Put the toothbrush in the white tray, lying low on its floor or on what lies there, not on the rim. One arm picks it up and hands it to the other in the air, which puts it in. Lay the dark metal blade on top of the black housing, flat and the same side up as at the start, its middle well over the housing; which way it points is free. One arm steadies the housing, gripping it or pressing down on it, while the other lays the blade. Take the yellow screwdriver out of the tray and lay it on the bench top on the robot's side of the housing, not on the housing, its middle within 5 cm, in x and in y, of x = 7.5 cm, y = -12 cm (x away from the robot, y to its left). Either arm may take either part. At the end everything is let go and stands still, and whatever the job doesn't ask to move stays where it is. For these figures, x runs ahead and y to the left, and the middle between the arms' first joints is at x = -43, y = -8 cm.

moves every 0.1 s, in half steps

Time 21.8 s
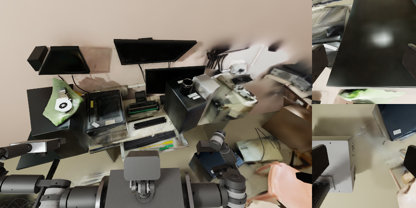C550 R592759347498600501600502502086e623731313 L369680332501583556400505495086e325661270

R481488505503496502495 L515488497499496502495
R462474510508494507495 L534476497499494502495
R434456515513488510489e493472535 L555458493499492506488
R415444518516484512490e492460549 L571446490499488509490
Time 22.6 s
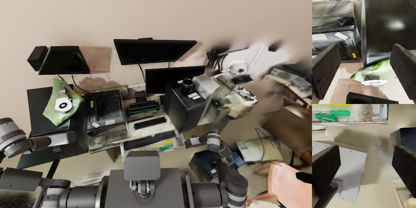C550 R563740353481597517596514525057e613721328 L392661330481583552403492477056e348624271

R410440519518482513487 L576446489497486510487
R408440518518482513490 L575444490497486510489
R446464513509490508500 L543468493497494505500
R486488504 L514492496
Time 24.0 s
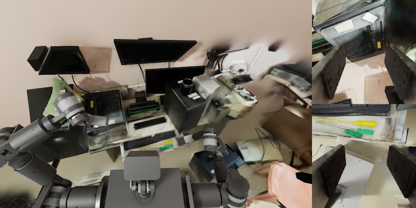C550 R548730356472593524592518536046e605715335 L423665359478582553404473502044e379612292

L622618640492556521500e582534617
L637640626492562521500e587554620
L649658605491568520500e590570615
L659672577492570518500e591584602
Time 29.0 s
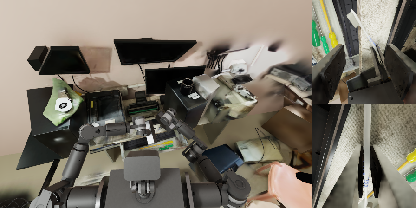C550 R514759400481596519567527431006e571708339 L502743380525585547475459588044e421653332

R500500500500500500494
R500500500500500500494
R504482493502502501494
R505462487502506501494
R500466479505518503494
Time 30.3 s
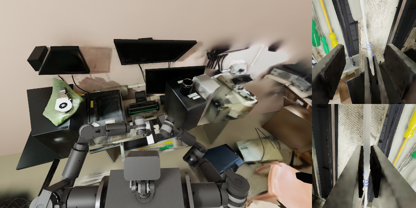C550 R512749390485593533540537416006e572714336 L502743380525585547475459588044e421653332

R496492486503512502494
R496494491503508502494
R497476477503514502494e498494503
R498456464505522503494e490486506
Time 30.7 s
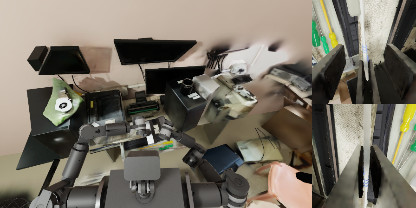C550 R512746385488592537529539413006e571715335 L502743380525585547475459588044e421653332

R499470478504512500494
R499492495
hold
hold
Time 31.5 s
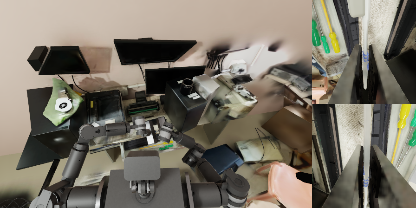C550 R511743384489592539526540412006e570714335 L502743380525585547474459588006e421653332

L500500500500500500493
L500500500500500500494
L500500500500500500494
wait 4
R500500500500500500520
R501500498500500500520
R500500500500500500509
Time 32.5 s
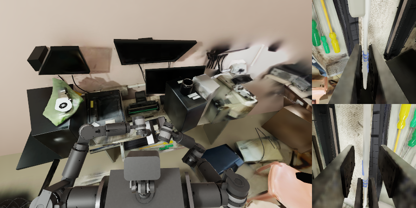C550 R512743384489592539527540412025e570714336 L502743380525585547474459588006e421653332

hold
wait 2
R512478488501498503505
R522456478501498505505
R535452476503498511511
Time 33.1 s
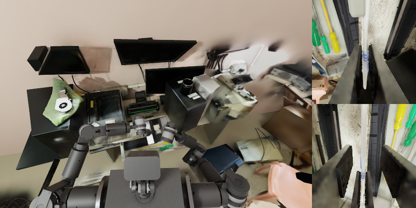C550 R515737381486591540527542413033e571713336 L502743380525585547474459588006e421653332

R541456478504496514509
R528478488503498506500
R508496498
hold
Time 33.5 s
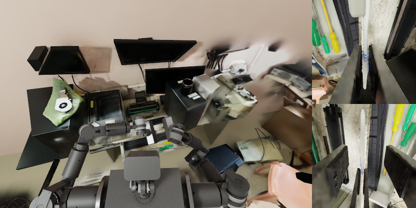C550 R519732379481589541526545414039e575715336 L502743380525585547474459588006e421653332

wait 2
L500506496e504498498
L499524486497506501494e504496498
L494548471495512501494e504494498
L485566459492514502494e503490495
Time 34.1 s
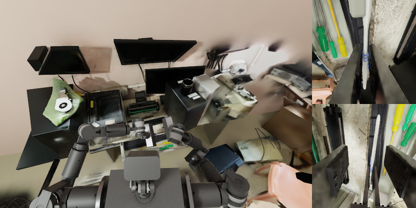C550 R519732379481589541526545414039e575715336 L501751376527586543480462590006e421652331

L473578452490514501494e503486495
L457582451487510499494e501484494
L444580453486504496494e500484496
L435570460486498496494e500486496
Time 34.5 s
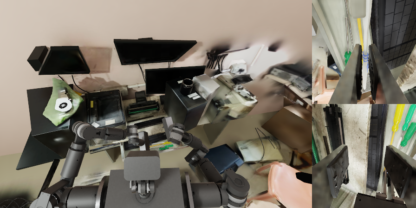C550 R519732379481589541526545414039e575715336 L491768365530590532486471595006e422650330

L433556468489496496494e499486497
L439540481491492495494e499488497
L451528488493492496494e499492497
L471514495497494498494e498494499
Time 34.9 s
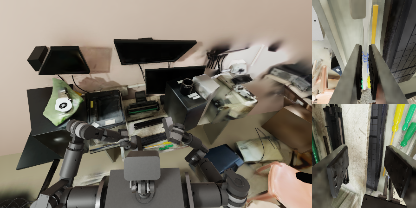C550 R519732379481589541526545414039e575715336 L479776361531591528480477595006e422648330

L489504498e500498500
hold
hold
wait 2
L500508500
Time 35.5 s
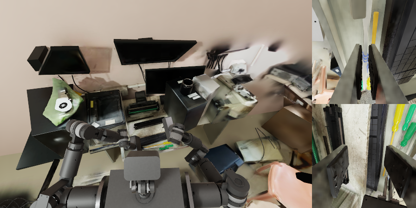C550 R519732379481589541526545414039e575715336 L479776361531591528480477595006e422648330

L498518499
L498522499498498499494
L500522500
L501520498
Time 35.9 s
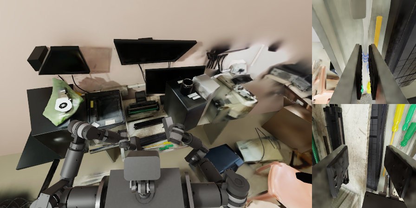C550 R519732379481589541526545414039e575715336 L478780361531591528479478595006e423650330

L499520497
L498518499
L500514500
L500508500500500500514
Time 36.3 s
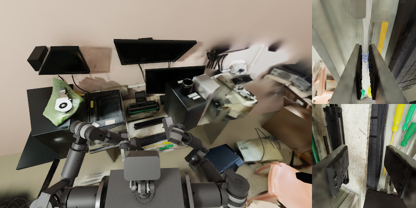C550 R519732379481589541526545414039e575715336 L478783361531591528479478595010e425652330

L500504500501500498510
hold
hold
hold
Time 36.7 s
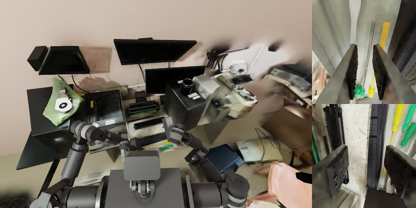C550 R519732379481589541526545414039e575715336 L479784361532590528479478595016e426652330

hold
hold
L501476498
L499452497
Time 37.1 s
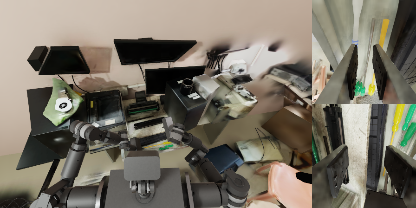C550 R519732379481589541526545414039e575715336 L479781360532590528479478595016e424650330

L500420504500498500500
L502396508501496503500
L504388521501488503494
L505392531501484503494
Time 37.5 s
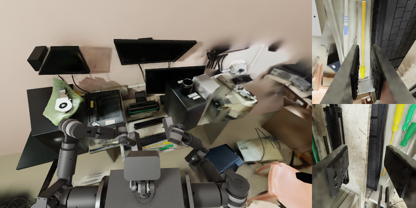C550 R519732379481589541526545414039e575715336 L479760363529591530474477594011e415639327

L507394539501482503495e465468484
L507396539500480504500e477474484
L508396542500478504493
L508396542500478504494
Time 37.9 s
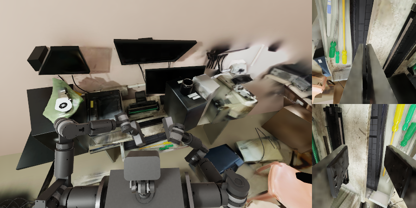C550 R519732379481589541526545414039e575715336 L480738372521592534460476589000e411633323

L505442524501488503500
L502486504
hold
hold
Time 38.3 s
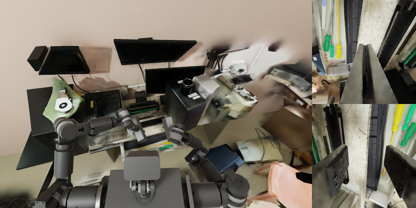C550 R519732379481589541526545414039e576716336 L481732374519592535458475587000e411631322

hold
R505524503497502501500e507512495
R521586512490506497500e526542478
R540658514484510491500e546570457
R557698501484512488500e558582441
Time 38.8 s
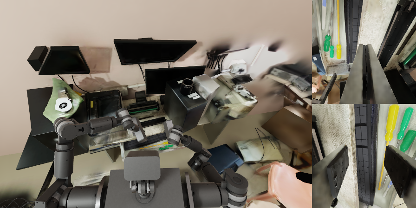C550 R524755381486593535523537410039e581724331 L481732374519592535458475587000e411631322

R561690482485508486500e555574437
R546630481490504489500e535546456
R519554490496502495500e514518480
R504510498
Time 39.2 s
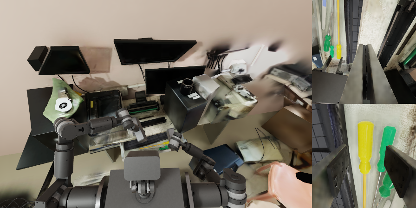C550 R532778377493595529522530407039e588733322 L481732374519592535458475587000e411631322

hold
hold
hold
R500510504502500501492
R500520507502500501492
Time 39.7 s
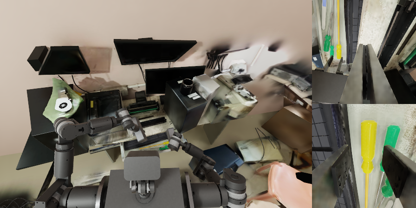C550 R531778378492595530522531408033e588734322 L481732374519592535458475587000e411631322

R501524510502500501493
R499526506502500501495
R498524508
R498524508
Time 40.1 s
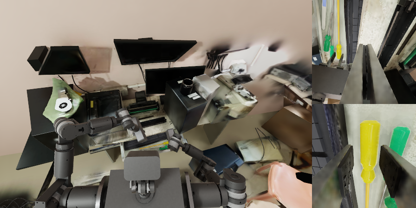C550 R531783380492595531522532408028e589735321 L481732374519592535458475587000e411631322

R500520507
R500516504
R501508503500500500472
R500502500500500500472
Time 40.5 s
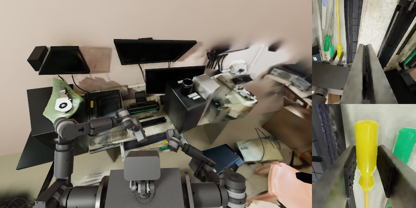C550 R531786381492595531522532408022e589735320 L481732374519592535458475587000e411631322

R500500500500500500479
R500500500500500500479
R500500500500500500479
R501480494
R503460488
R504434486500498500490
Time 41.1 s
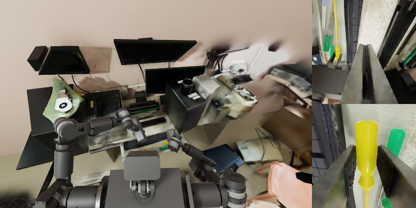C550 R532781379492595531523532408022e589734321 L481732374519592535458475587000e411631322

R503412488
R498404503500494500490
R494404515500490500490
R484416539502494501490
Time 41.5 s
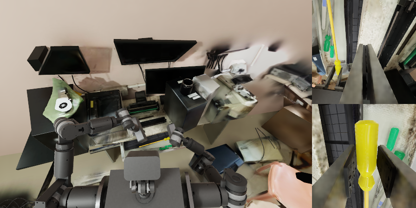C550 R531762381491595530527532409022e586726329 L481732374519592535458475587000e411631322

R477428559
R473438570
R470444575
R469444577
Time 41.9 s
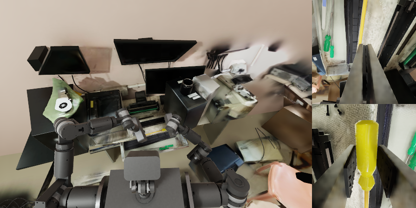C550 R526750396491595530527532409022e579713338 L481732374519592535458475587000e411631322

R469444577
R479466543
R491488511
hold
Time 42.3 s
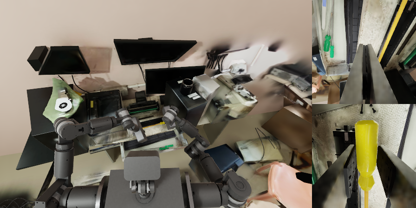C550 R523743404490594531527533409022e574704341 L481732374519592535458475587000e411631322

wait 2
R500510500
R499520497
R499524497
R499526497
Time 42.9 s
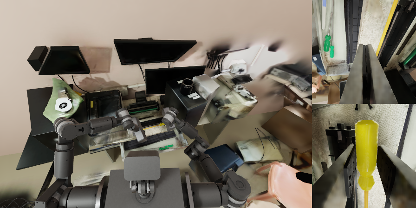C550 R522747403490595531527532409022e574706340 L481732374519592535458475587000e411631322

R498526499498498499490
R498524499
R499524497
R499526497
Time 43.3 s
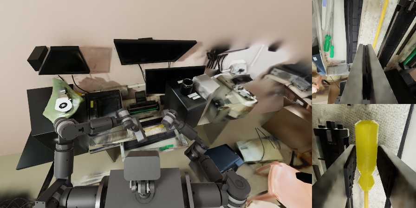C550 R522753402490595530528531409022e575708339 L481732374519592535458475587000e411631322

R498524499
R498524499
R501520498
R501516498
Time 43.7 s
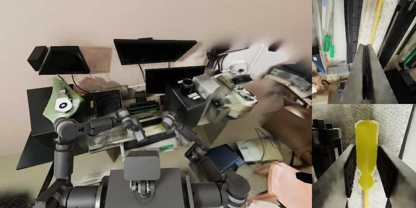C550 R522757402490595530528531409022e575711338 L481732374519592535458475587000e411631322

R500508500501500498514
R500502500501500498510
hold
hold
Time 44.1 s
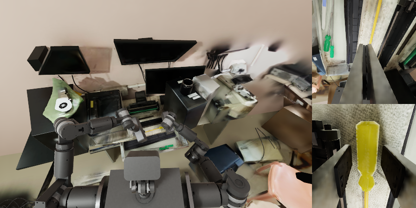C550 R522758402491595530529532410031e575711338 L481732374519592535458475587000e411631322

hold
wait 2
R501480498
R502458497
R491444532511500504488
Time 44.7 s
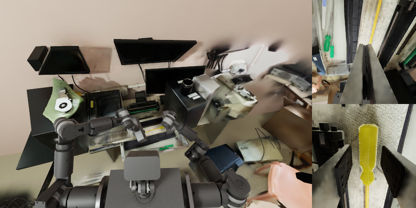C550 R522753403491594532528533410027e575709339 L481732374519592535458475587000e411631322

R480440567521500508488
R476440581525502508485
R475442583525502508488
R484468547514500504500
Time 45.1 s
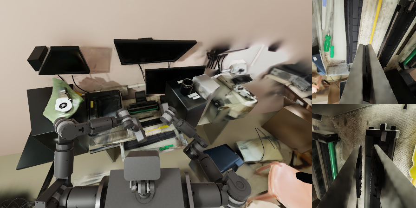C550 R517741418486587547525549416008e572704341 L481732374519592535458475587000e411631322

R494492510
hold
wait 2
L495506509499498502500e501504503
L480520530496490502500e511514509
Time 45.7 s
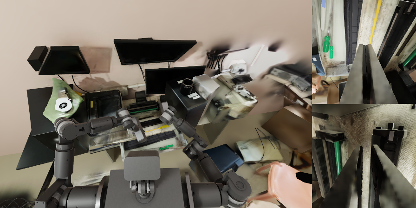C550 R517740419486587548525550417008e572703341 L480734376518592535456476587000e413632322

L462538557494482506500e526526515
L449552579494476510500e539538520
L441556593496474511500e548550521
L437552600500474512500e550556522
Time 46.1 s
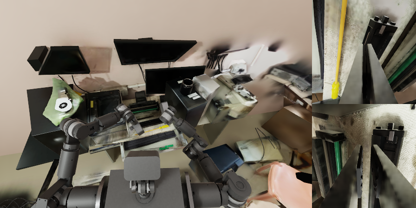C550 R517740419486587548525550417008e572703341 L469744394505594535444474579000e420640326

L441542602506478510500e549560519
L452530595507484508500e548560514
L467516585509490508500e542558511
L481506568509496508500e535552507
